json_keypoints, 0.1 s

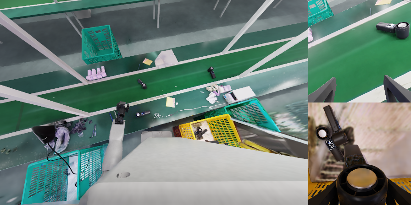R 35 -560 9, 2 -23 -97, -99 -17 2, 54. L 441 339 195, 93 3 -38, -8 -96 -27, 61. Base. Camera 162 58 991, 33 -1 -94, 0 -100 1
{"right": {"points": [32.4, -532.5, 125.8, 71.5, -553.6, 8.3, -1.8, -566.3, 9.7]}, "left": {"points": [329.9, 335.7, 240.2, 437.7, 299.9, 184.0, 444.3, 377.9, 205.8]}, "base": [0.0, 0.0, 0.000]}

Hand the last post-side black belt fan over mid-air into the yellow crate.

{"right": {"points": [31.6, -534.8, 100.0, 48.1, -552.9, -18.6, 15.5, -558.7, -17.7]}, "left": {"points": [329.7, 335.6, 240.0, 437.5, 299.4, 183.7, 444.2, 378.4, 205.8]}, "base": [0.0, 0.0, -0.001]}
